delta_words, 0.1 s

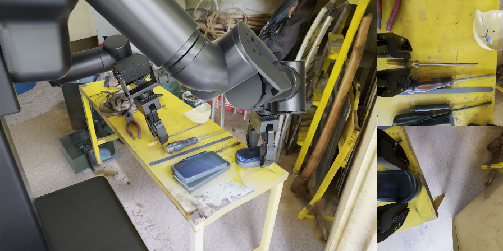R 210 528 698, 0 100 0, 20 0 -98, 62. L -92 505 780, 25 97 6, 51 -8 -85, 19. Camera 535, 0 51 86, 100 0 0

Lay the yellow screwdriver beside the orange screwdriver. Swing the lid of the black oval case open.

R left 2 down 1 near 1 tipaway 0 close 6 L right 3 down 5 away 1 tipnear 2 tipleft 2 close 12
